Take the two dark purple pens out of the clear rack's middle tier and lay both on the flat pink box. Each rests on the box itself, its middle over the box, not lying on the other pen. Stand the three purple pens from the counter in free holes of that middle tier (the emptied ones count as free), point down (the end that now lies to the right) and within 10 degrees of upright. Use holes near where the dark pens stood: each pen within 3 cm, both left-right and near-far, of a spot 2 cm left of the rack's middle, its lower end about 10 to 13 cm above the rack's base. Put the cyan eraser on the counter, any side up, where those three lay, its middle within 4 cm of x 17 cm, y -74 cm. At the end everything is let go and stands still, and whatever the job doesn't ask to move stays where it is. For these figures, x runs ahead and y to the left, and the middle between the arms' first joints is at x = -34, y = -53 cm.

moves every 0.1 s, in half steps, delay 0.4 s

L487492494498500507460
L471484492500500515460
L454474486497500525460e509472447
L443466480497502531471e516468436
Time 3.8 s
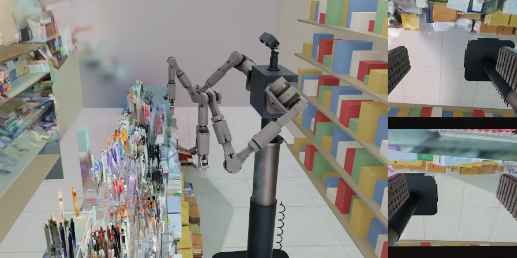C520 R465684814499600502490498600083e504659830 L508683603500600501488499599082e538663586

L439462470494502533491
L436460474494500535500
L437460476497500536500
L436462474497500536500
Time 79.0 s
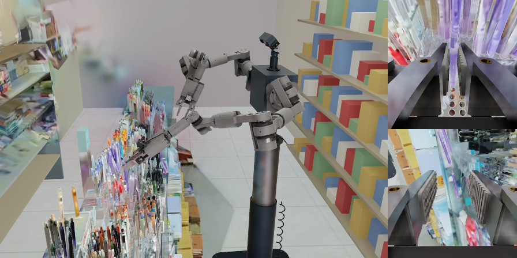C520 R482657722462592505408462510033e493612780 L431662578420559492489499599008e555602541

R486528501501496491500e495516515
R472556507502492484500e493530526
R460582514502490478500e492544540
R448606525503490475500e491554549
R441624536502490473500e494560556
R439634548501488474500e498562561
R441640562499490477500e502564564
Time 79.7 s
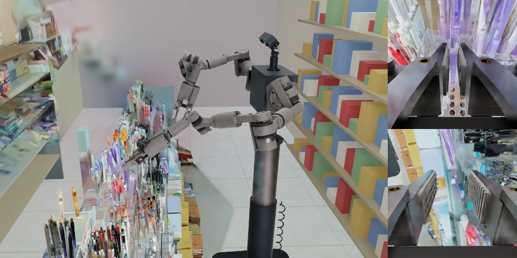C520 R478665722470595504405469505033e492616785 L431662578420559492489499599008e555602541

R446640575498492479500e506560564
R454632580500492483500e508552559
R464614577501494487500e508542548
R477586561501496491500e508532538
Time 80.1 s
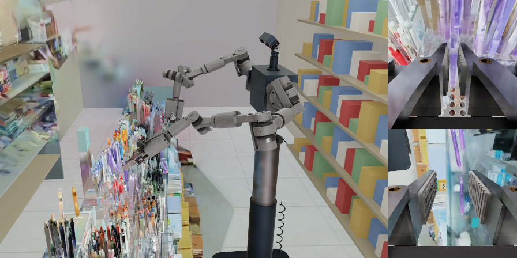C520 R465691730487599502401487495033e491628796 L431662578420559492489499599008e555602541

R488552539e505520524
R496520517e502508510
R500504504
hold
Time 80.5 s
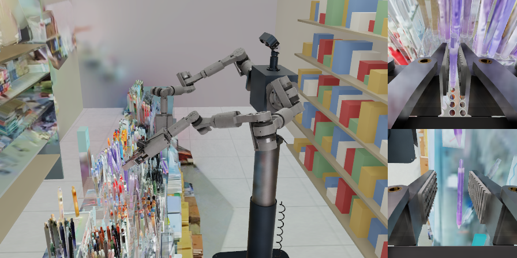C520 R456716745498600501401498489033e492638807 L431662578420559492489499599008e555602541

hold
hold
R495506509499500498489 L502500499
R491512516499500498489 L502502499
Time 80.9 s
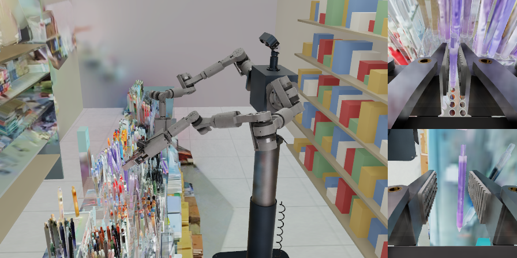C520 R456721748500600501401500489033e493640810 L431662578420559492489499599008e555602541

R488514520500500500492 L502504499
R490514519 L500504500
R491512516 L502504499
R493510514
R492510512 L502504499
R494510511
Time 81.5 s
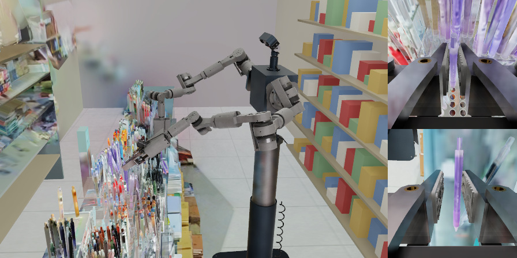C520 R454723751500600500401500488020e493640811 L431662578420559492489499599008e555602541

R497506508
R500504504 L500506500
R499504503 L500510500
R500504500 L502512499
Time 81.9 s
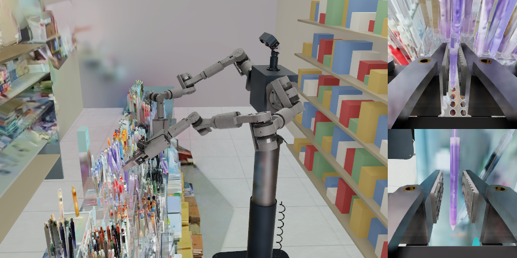C520 R452725753500600500401500488020e493641813 L431662578420559491489499599008e555602541

R500504500 L502510499
L500510500
R500504500 L500510500
L500508500
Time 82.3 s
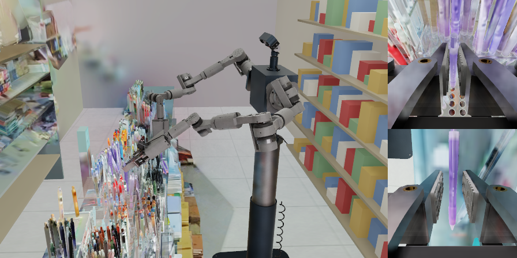C520 R452726754500600500401500488020e493641813 L431664578420559492489499599008e555603541

R500502500 L500506500
R500502500 L501506497
L502506499
R500502500 L500506500
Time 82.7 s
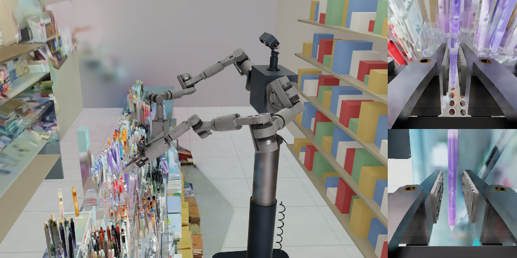C520 R451726755500600500401500488020e494641813 L431665578420559492489499599008e555604541

R500502500 L500506500
R500504500 L500506500
L502506499
L502506499
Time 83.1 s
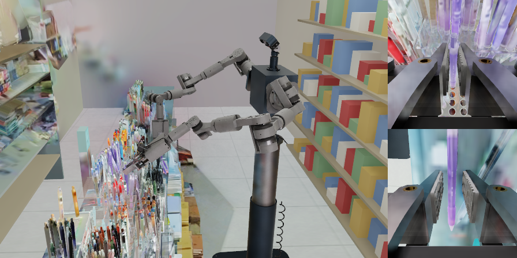C520 R451727755500600500401500489020e494641813 L431666578420559492489499599008e555604541

R500502500 L500506500
L500506500
R502502499 L500506500
R500502500 L502506499
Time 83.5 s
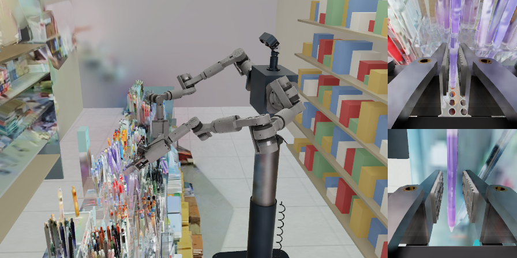C520 R451727755500600500401500489020e494641813 L431668578420559492489499599008e555605542

hold
hold
hold
hold
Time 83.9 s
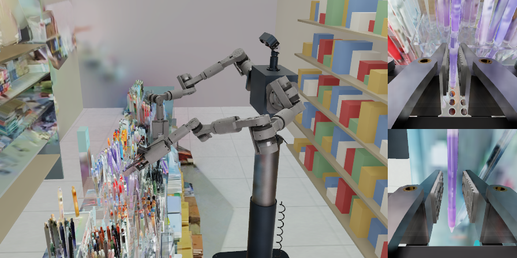C520 R451727755500600500401500489020e494642813 L431669578420559492489499599008e555605542

R500504500
R500506500
R503504501
R503504501
R500506500
R500506500
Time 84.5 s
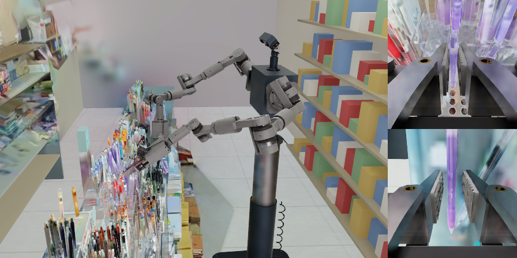C520 R451728755500600500401500489020e494642813 L431669578420559492489499599008e555606542

R500504500
R501504502
R501504502
R502506499
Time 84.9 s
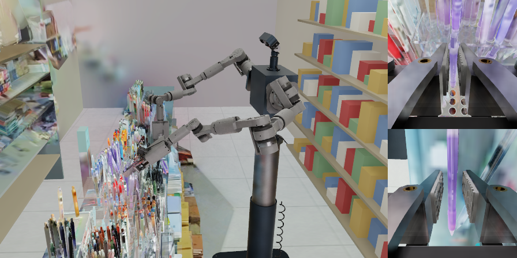C520 R451729755500600500401500489020e494642813 L431669578420559492489499599008e555606542

hold
hold
hold
hold
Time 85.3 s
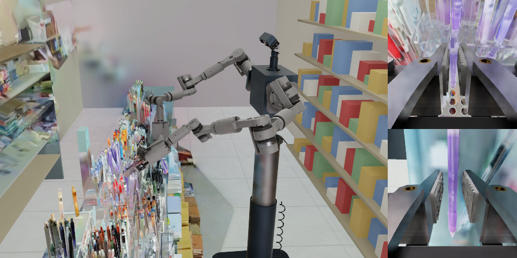C520 R451730755500600500401500489020e494643813 L431669578420559492489499599008e555606542

hold
R500500500499500498480 L498500501499500498511
R500500500499500498480 L500500500499500498511
R501500502500500500489 L500498500500502500510
R500500500500500500493
R500500500500500500493
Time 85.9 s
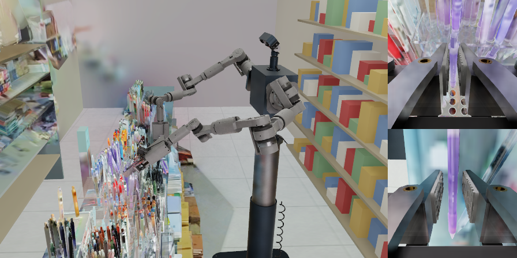C520 R451730755500600500401500489016e494643813 L431669578420559492489499599008e555605542

R500498500500500500493
hold
R500488500 L516486502
R500476500 L531474503
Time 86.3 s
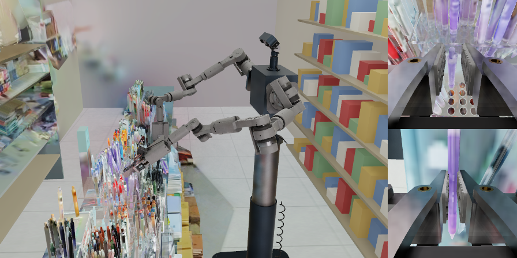C520 R451730755500600500401500488008e494643813 L431669578420559492490499599017e555605542

R501464497 L546462508502498499511
R500454494499502503493 L554452511504498499511
R510446466499506509493 L544446534512494493508
R521444444499508513493 L532446554520488486500
R528440429498506516493 L521438576525488486500
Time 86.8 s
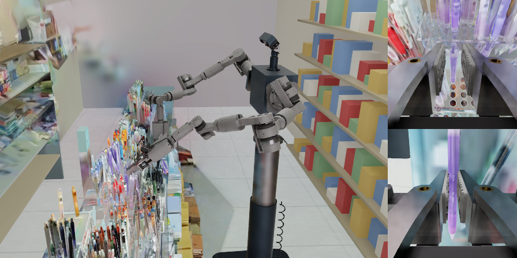C520 R452728755501600501401501488008e494642813 L436666578420560492490500599018e557603540

R530440428500508517493 L519436576526488485500
R531438426500508517493 L519438576526488485500
R530438424500506515493 L517436577526486485500e447498529
R530440424500506515493 L519438576528486485500e444498533
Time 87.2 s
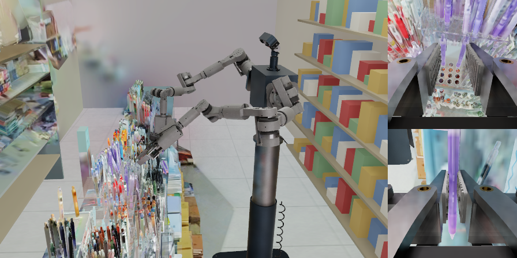C520 R455716747494600500400494494008e493639811 L445656586426567493482490598026e558597540

R533440425500508517493 L520440578528488485500
R533438425498508518493 L521440576526486485500
R532438423498508518493 L521440576526486485500
R532440427500508515493 L520442572526488483500
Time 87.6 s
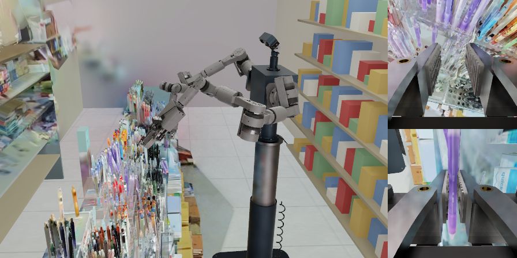C520 R461704732483598501402483501008e493636800 L450645601436577499469475592026e548595546

R530442430500506515493 L518444568524488484500
R522456446500504511493 L515456554518490491500
R519468460498504507493 L510468541513494495500
R511484479 L505484519507498495500
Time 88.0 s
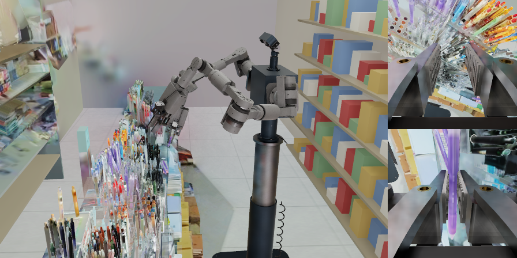C520 R467691717470596502405470508008e495630785 L455634616446584509455463581026e538592553

R504496494e500488494 L500494504
Re497490499
hold
hold
